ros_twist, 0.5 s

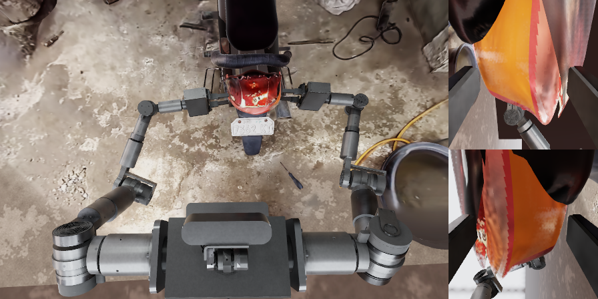R 584 -237 703, 10 99 0, 1 0 -100, 52. L 568 2 704, 14 -99 0, -1 0 100, 50. Camera 35 -2 1682, 31 1 -95, -1 -100 -1

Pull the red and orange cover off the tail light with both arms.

right_twist: {linear: {x: -0.002, y: 0.007, z: 0.000}, angular: {x: 0.00, y: 0.00, z: 0.00}}
right_gripper: {position: 0.050}
left_twist: {linear: {x: -0.001, y: -0.003, z: 0.001}, angular: {x: -0.01, y: -0.02, z: 0.00}}
left_gripper: {position: 0.048}
